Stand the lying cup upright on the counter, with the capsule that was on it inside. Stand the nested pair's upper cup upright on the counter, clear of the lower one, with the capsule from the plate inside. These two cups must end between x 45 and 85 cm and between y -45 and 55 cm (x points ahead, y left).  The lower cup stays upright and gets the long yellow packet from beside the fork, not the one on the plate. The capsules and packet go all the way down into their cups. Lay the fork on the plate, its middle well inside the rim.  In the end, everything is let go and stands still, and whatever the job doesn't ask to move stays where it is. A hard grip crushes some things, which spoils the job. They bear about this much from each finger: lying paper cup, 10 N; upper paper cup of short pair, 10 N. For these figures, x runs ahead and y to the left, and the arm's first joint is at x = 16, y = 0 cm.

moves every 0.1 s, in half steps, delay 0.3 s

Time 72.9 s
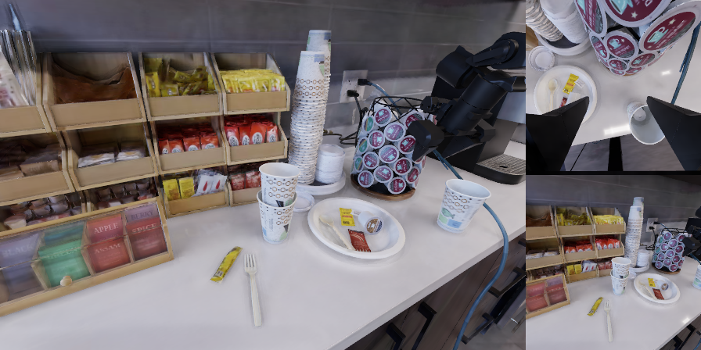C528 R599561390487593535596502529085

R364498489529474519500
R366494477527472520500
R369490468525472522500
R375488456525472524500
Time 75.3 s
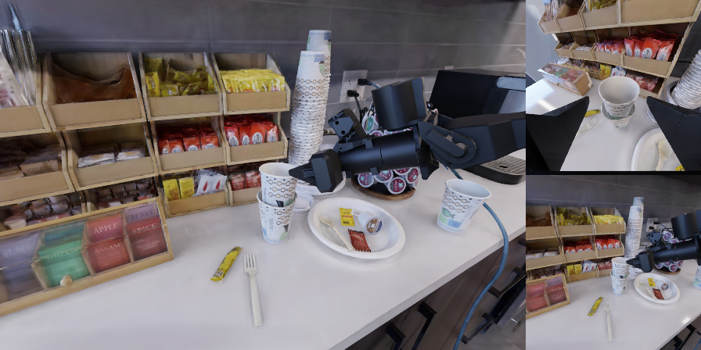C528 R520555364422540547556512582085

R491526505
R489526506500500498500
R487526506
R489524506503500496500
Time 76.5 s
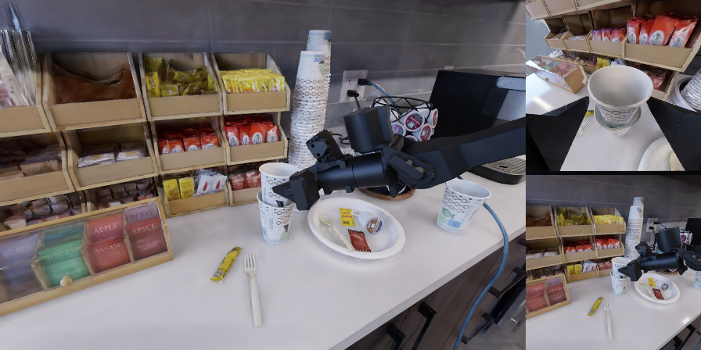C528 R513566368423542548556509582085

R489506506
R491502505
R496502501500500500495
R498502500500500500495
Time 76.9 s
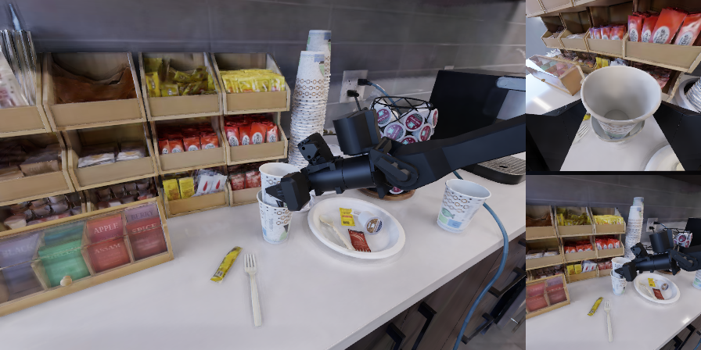C528 R510568370423542548556509582085

hold
hold
hold
hold
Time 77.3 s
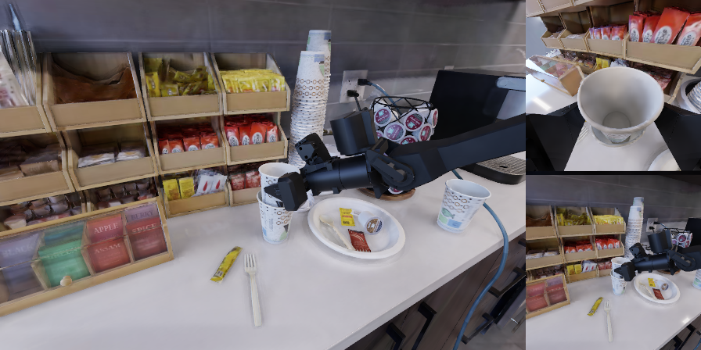C528 R509569371423542548556509583079

R502502500500500500496
hold
hold
hold
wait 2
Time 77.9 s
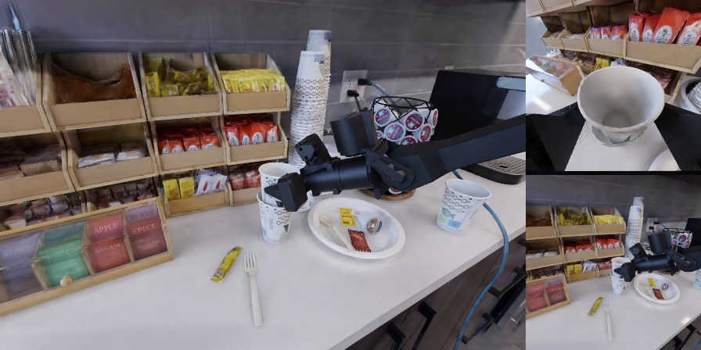C528 R509569370422541548556509583078

R498494500
R500486500
R500478500
R500472500
R500472500
R500470500
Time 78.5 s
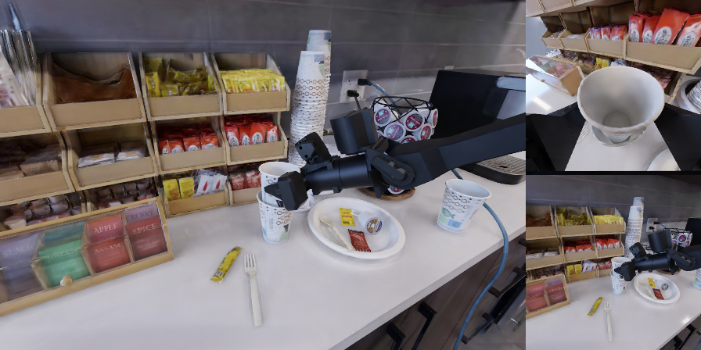C528 R509568370423542548556509583078

R500470498
R500468498
R500468500
R500468500
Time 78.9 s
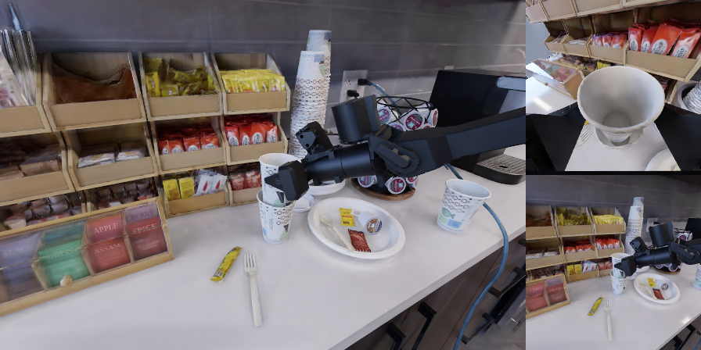C528 R509562370423542548556509583078

R500470500
R502468502
R505472497
R509476495
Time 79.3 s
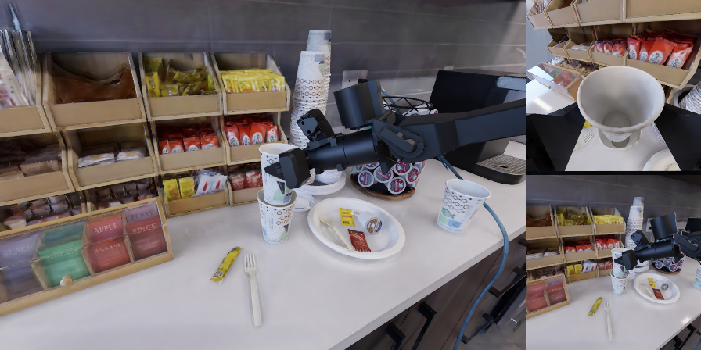C528 R509556370423542548556509583078

R509484493
R509492493
R509494495
R509496495
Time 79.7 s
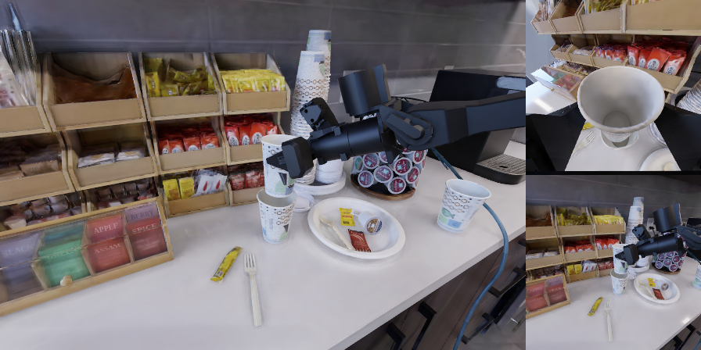C528 R510552370423541548556509583077

R507496497
R505496497
R507496495
R509498495
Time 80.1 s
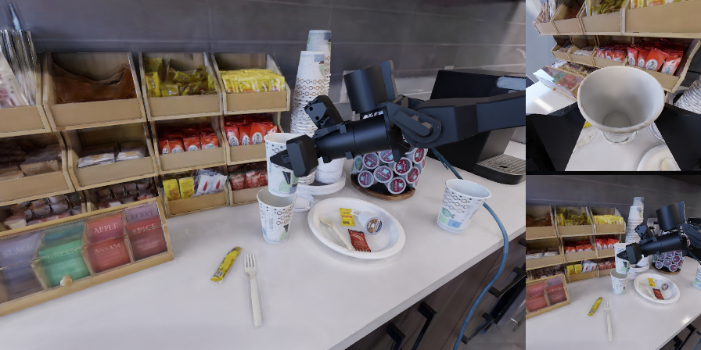C528 R511551369423542548556509583077

R507498495
R507496495
R507496497
R505496495
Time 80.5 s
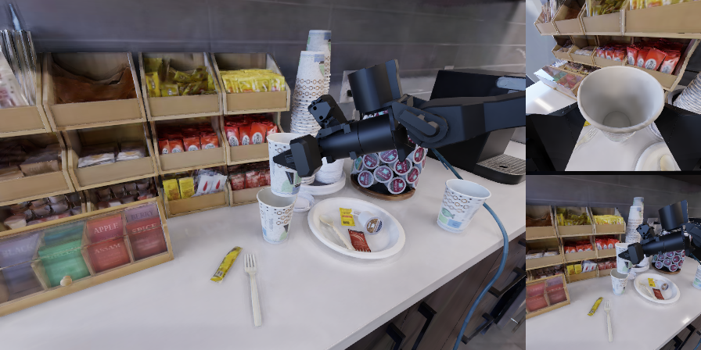C528 R513550368423542548556509582077

R505496495
R507496495
R507498497
R504496499
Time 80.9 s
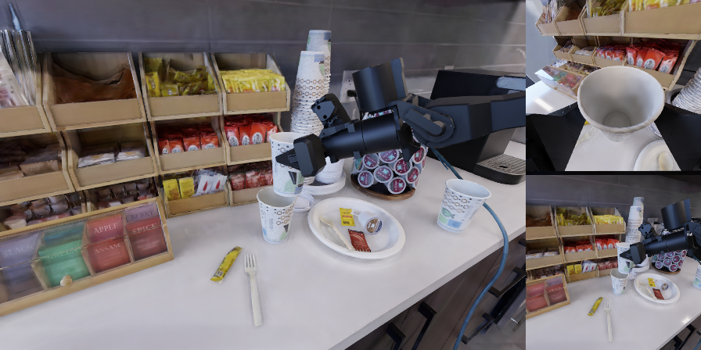C528 R514550367423542548556509582077

hold
hold
hold
hold
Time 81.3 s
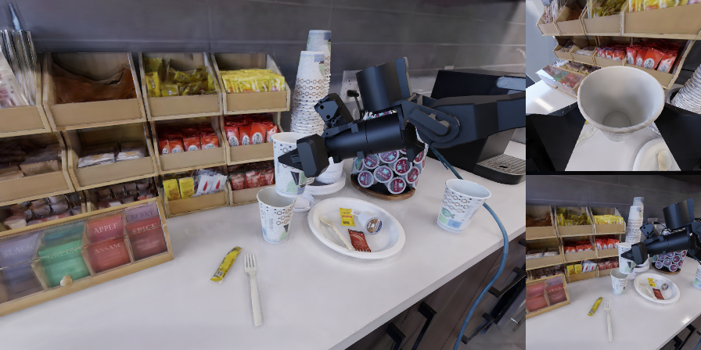C528 R515549366423542548556509582077

hold
R503502494
R511506481
R524514465502498500500
R534524451504496499500
R543528444504496499500
R545530442504496499500
R544530448504496499500
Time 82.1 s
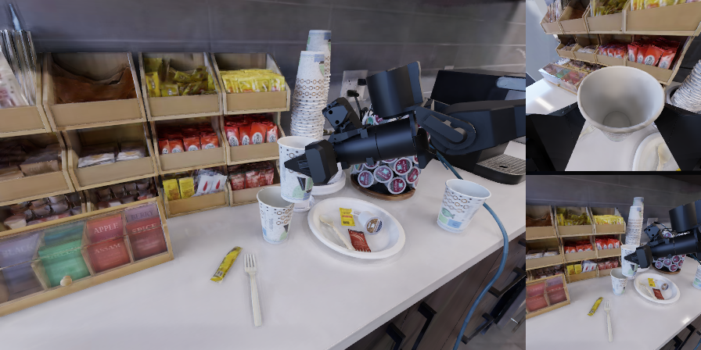C528 R518551361422541547555509583077

R537526457
R522516473
R510506489
R502502498
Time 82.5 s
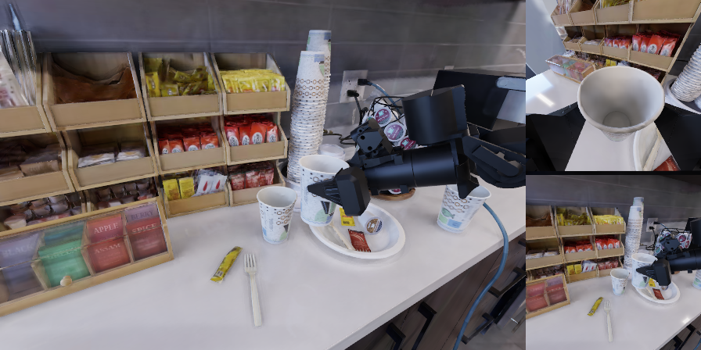C528 R527556351421540546553506585077

hold
hold
hold
R501512494502498500500
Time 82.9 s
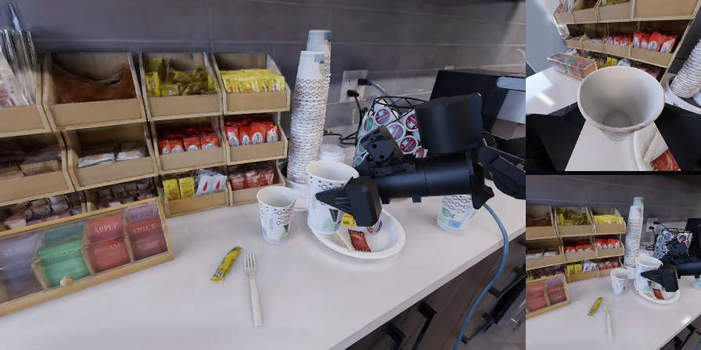C528 R530557348421540546553505585077

R507544479504496501500
R520576461506494499500
R530588450506492499500
R534578453506494499500
R526552466
R513520484
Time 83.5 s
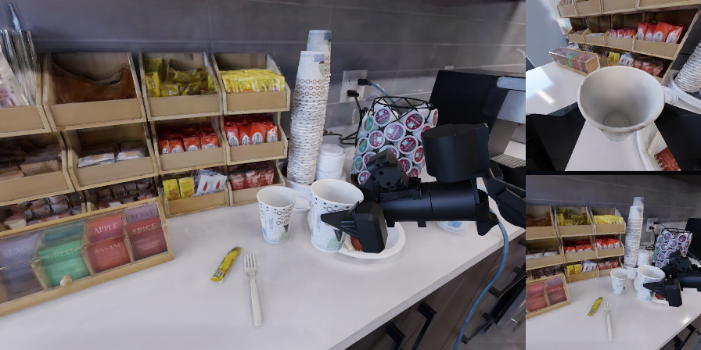C528 R532567343420539545550503587077

R504502499
R500498500
hold
hold
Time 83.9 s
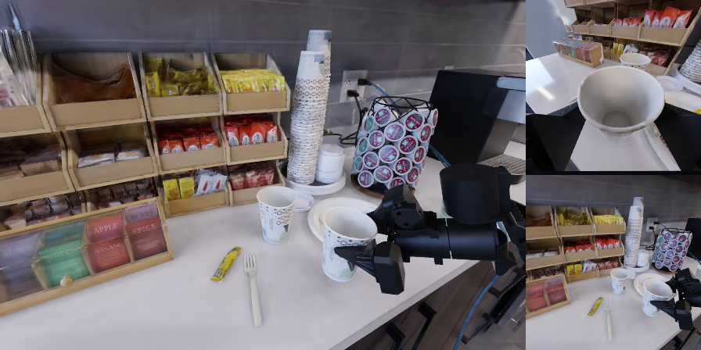C528 R537576337419538544548501588077

hold
R498504500
R498512500
R500520500
R502524500
R500522500
R500522500498500500500
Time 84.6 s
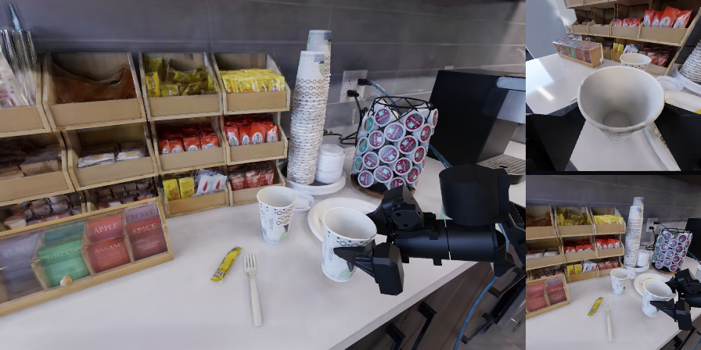C528 R537577337419538544548501588077

R500520500
R502518500
R502514500
R500512500
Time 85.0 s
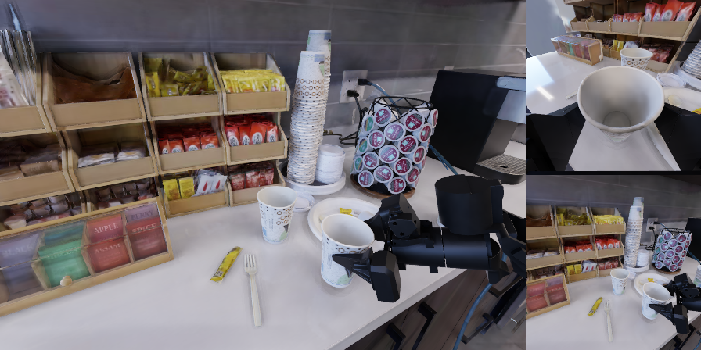C528 R537581338419538544548501588077

R500508500498500500509
R500504498498500500509
R502502500500500498506
hold
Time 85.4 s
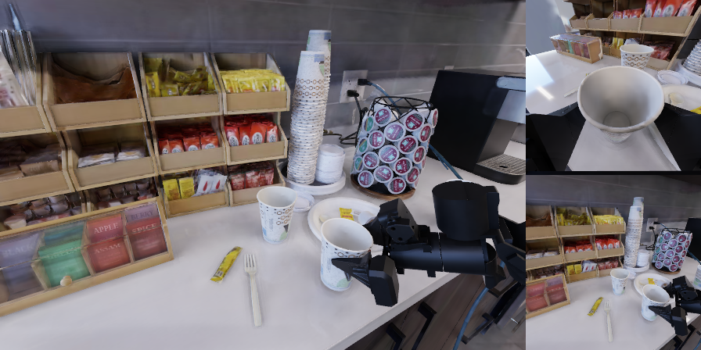C528 R537583338419538544548501588079

hold
hold
hold
hold
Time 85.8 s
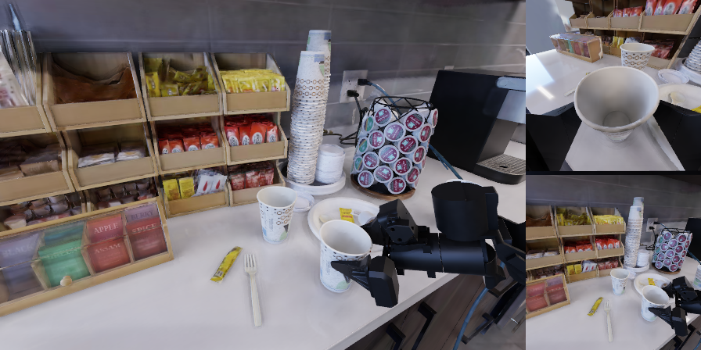C528 R537583338419539544548501588086

R505496497
R511492494
R516490490
R518488491
R520488489
R522486487
R522486487
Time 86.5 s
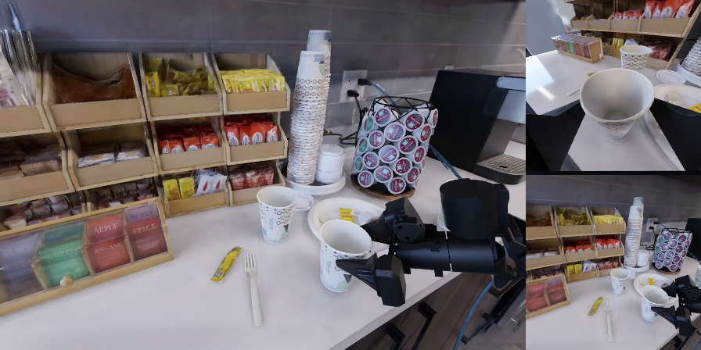C528 R539581337419538544548501588086

R522488487
R520484489
R518482491
R513478494500500500495
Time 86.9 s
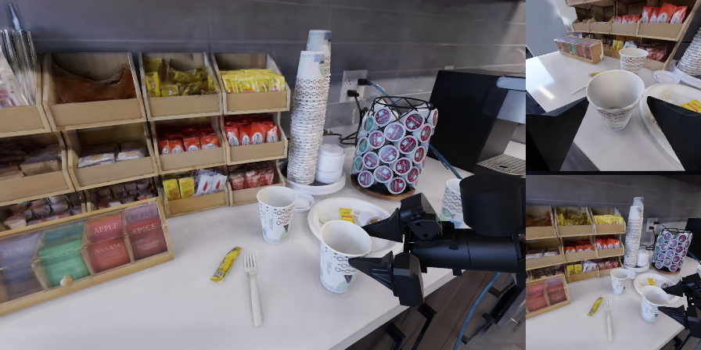C528 R543578334419538544548501588086

R509478495500500500495
R504474499500500500495
R502470500
R502472500500500500495
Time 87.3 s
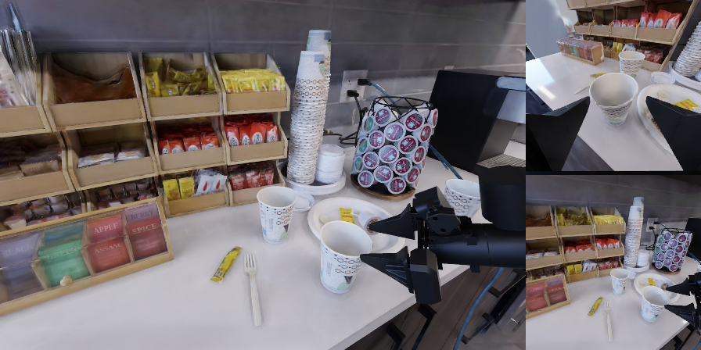C528 R546574333419538544548501588081

R500470498500500500495
R500474498500500500495
R502472500500500500496
R502478500500500500495
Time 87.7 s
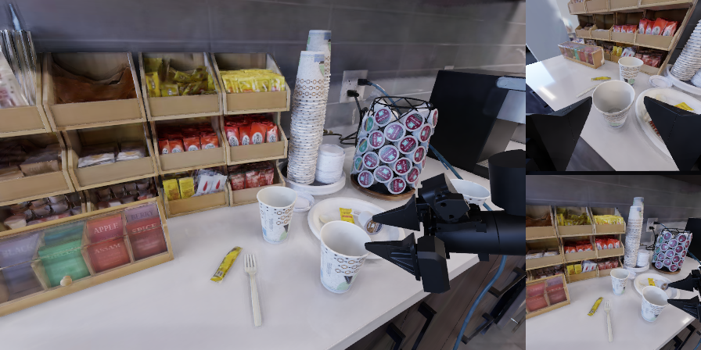C528 R546568333419538544548501588074

R500480500500500500495
R500490500
hold
hold
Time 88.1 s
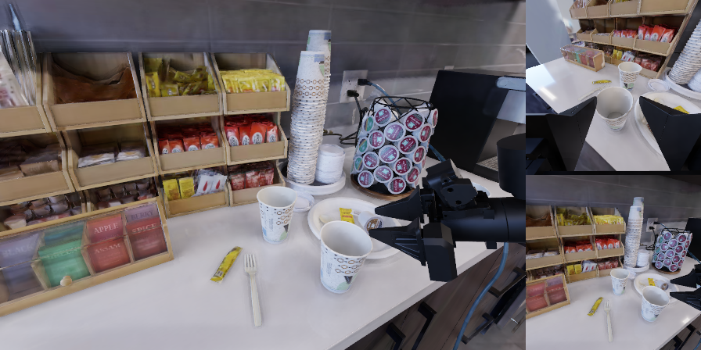C528 R546563332419538544548501588063

hold
R504506511496506497500
R516518539487524494500
R533532572473546492500
R554544595465564491500
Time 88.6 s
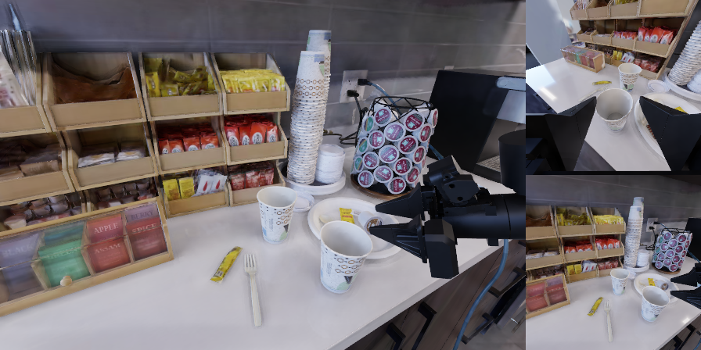C528 R546563333419538544548501588064

R571546604465574491500
R582544598469576491500
R582536584477572492500
R571526564485560494500
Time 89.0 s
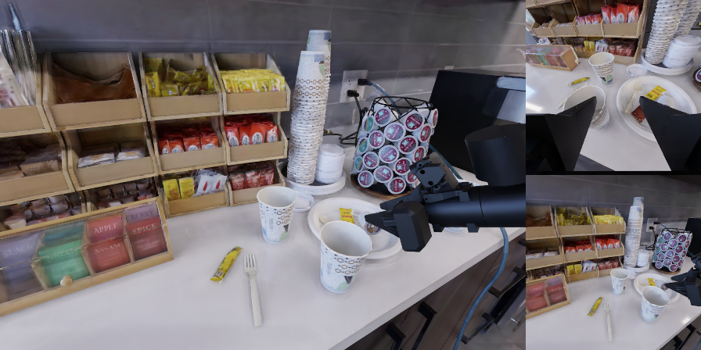C528 R554569347440552560575512565064

R547516538490538496500
R520506515496516499500
R504500503
hold
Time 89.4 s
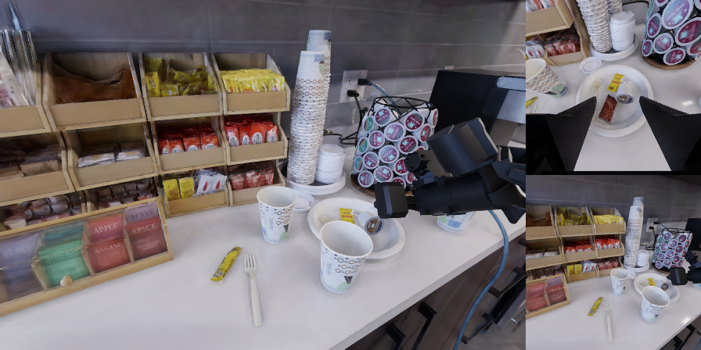C528 R569576362474564572596513523064

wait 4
R500506500
R500514502
R499522504
R499526504
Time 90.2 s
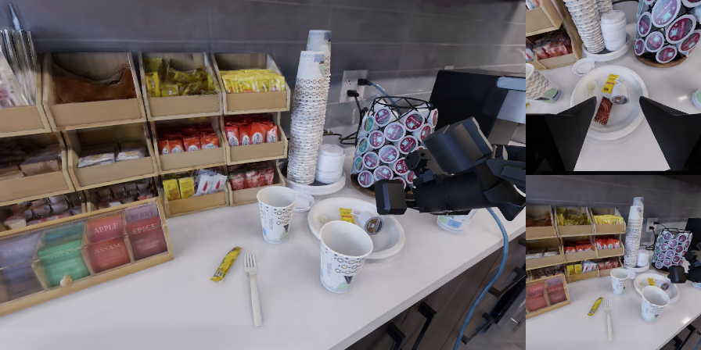C528 R571576363477565573597513519064

R499526506
R497528504
R499530504
R497528504
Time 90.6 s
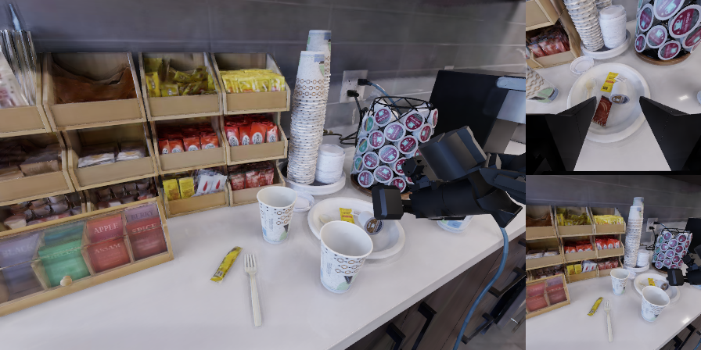C528 R571580364477565573597514519064

R499528506
R497528506
R499528506
R497528506
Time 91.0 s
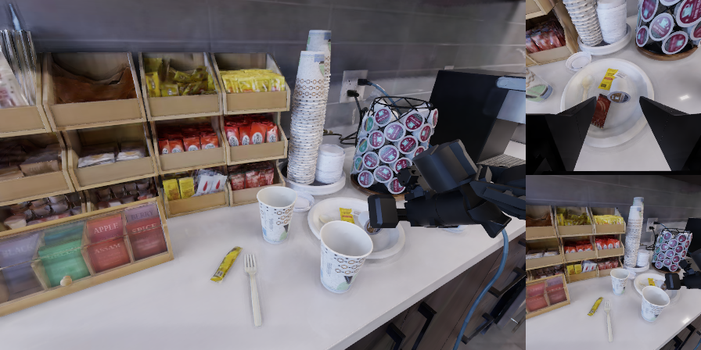C528 R570586365477565573597514519064

R496526510
R496526512
R496522512
R496520512
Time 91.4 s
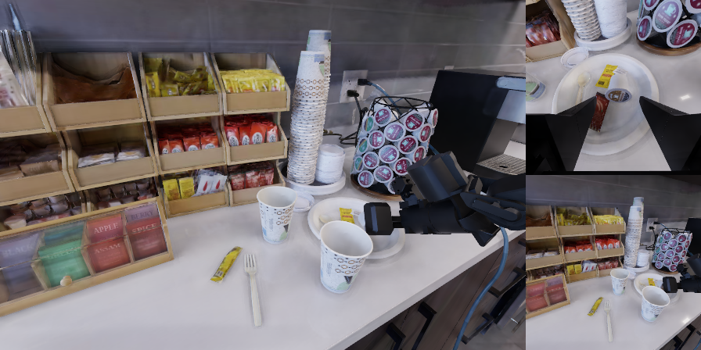C528 R570591366477565573597514519064

R496514514
R496510514
R497508508
R497506508
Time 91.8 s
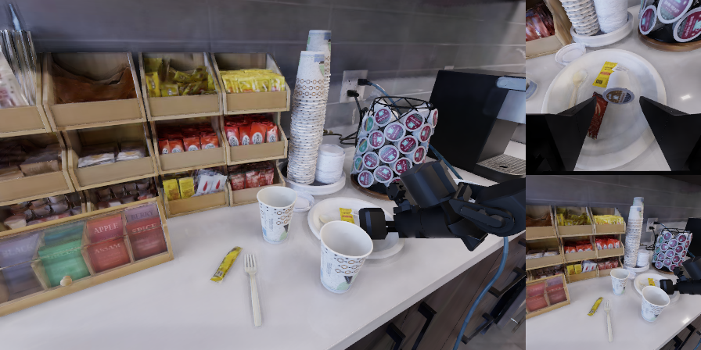C528 R569595369477565572597514519064

R499504504500500500495
R498502502500500500495
R498500498500498500495
R498498500502498500495
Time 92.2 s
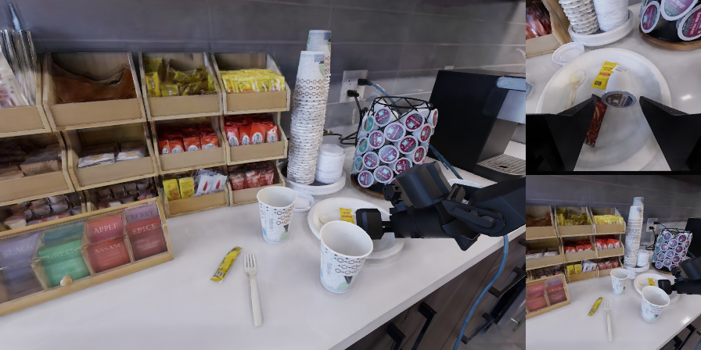C528 R569597371477565573597514519063

R500500500500500500495
R500502498500500500496
hold
hold
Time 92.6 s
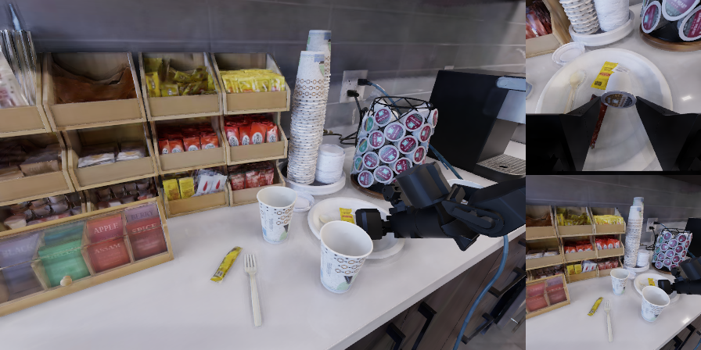C528 R569597371477565573597513519050

hold
hold
hold
R500500500500500500495
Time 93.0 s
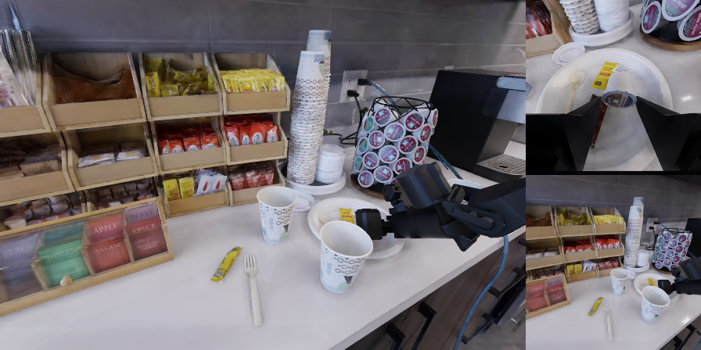C528 R569597371477565573597513519049

R500500500500500500507
hold
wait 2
R500494498
R500486498
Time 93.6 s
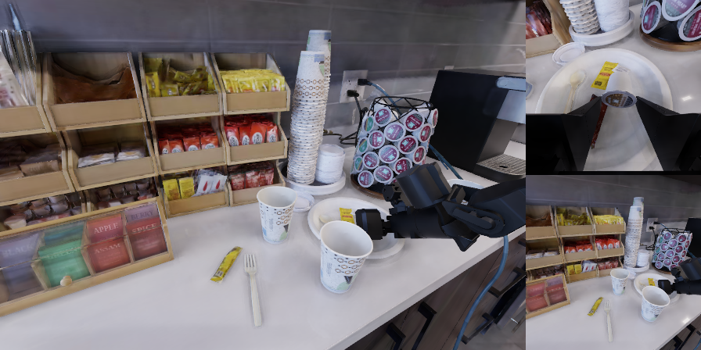C528 R569597371477564573597513520048

R502478498
R501472496
R501470496
R501470496
R500474498
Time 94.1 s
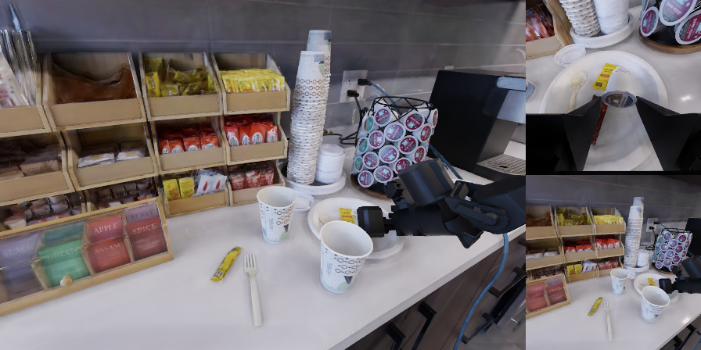C528 R569595370477565573597513520048

R498478498
R498486500
R500494500
R500496502
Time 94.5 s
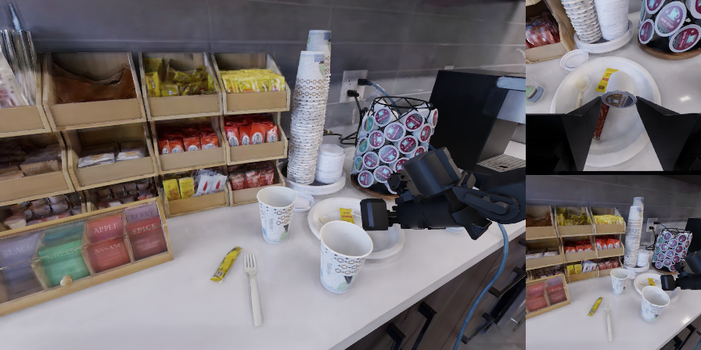C528 R569590369477565573597513520048

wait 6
R496498499
R488498498496500501500
R478492499491500505500
R468488499487500506500
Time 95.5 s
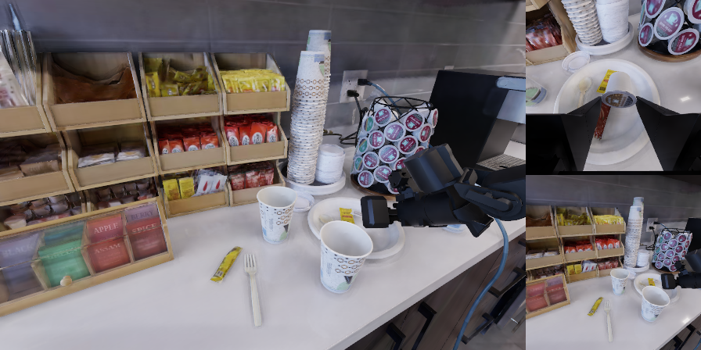C528 R569588369476564573597513520048

R460486496483498507500
R453480493480500509500
R449476488476500510500
R446472484474502510500
